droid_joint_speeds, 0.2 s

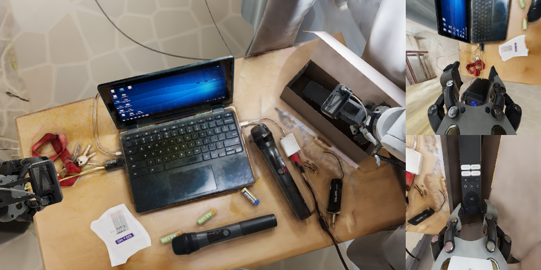R joints -48 1 39 -108 -27 -11 53, 393 -459 103, 37 -4 -93, 58 -77 27, 43. L joints -40 -13 31 -116 33 -45 -25, 412 215 276, 32 -53 -79, -93 0 -38, 62. Camera 212 -29 1104, 24 -7 -97, -27 -96 0

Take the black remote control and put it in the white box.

[-0.05, -0.08, -0.05, 0.11, -0.09, -0.01, -0.09, 1.00, 0.00, 0.00, 0.00, 0.00, 0.00, 0.00, 0.00, 0.49]
